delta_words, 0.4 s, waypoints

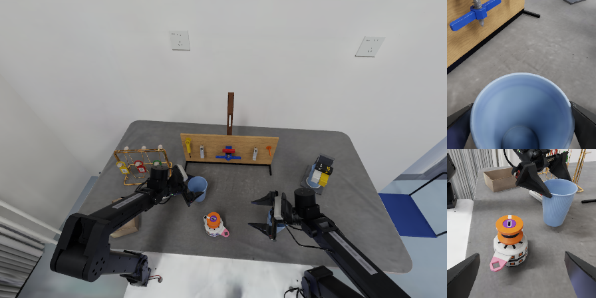R 112 668 290, -91 35 22, 23 0 97, 77. L -108 719 435, 75 51 43, 50 -1 -86, 84. Camera 845, 1 75 67, 100 -1 0

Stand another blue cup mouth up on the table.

R right 0 tipaway 0 close 1 L up 2 near 3 tipaway 1 cw 1 close 11
